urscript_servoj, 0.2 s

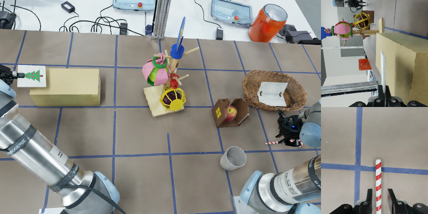R joints 47 -90 139 -139 -89 -137, 353 -516 51, 0 0 -100, 100 7 0, 25. L joints -38 -141 -60 -139 43 256, 603 606 155, 19 -96 -22, -5 21 -98, 3. Camera 1 199 954, 49 -16 -86, -8 -99 14
servoj([0.8213, -1.5792, 2.4184, -2.4216, -1.5504, -2.3830]) # right
rq_move(182) # right
servoj([-0.6638, -2.4649, -1.0513, -2.4314, 0.7516, 4.4607]) # left
rq_move(245) # left

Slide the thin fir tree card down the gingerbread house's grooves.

rq_move(180) # right
servoj([-0.6633, -2.4613, -1.0511, -2.4326, 0.7520, 4.4611]) # left
rq_move(255) # left
